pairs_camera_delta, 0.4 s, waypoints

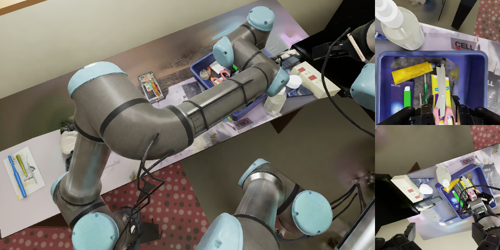R 378 -186 642, -1 -10 100, -100 10 0, 87. L 217 -179 969, 3 40 92, -79 57 -22, 32. Camera 957, -2 -39 -92

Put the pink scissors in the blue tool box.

L: position x=+0 y=+1 z=+2 rotation rx=+0.0 ry=-0.1 rz=+0.0 grip=+1
